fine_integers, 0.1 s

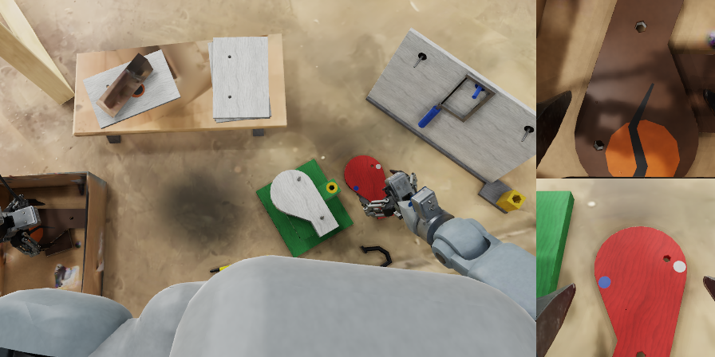R 349 -192 49, 51 43 -75, 65 -76 1, 101. L 168 583 25, 18 -32 -93, -89 -45 -2, 101. Camera 103 41 1190, 20 2 -98, 11 -99 0
34871,-19166,4898,-25630,-9578,-9743,10080,16765,58294,2468,24825,-15431,4892,10055

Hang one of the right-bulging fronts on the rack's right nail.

34849,-19170,4877,-25630,-9581,-9739,10140,16856,58303,2626,24807,-15452,4905,10140
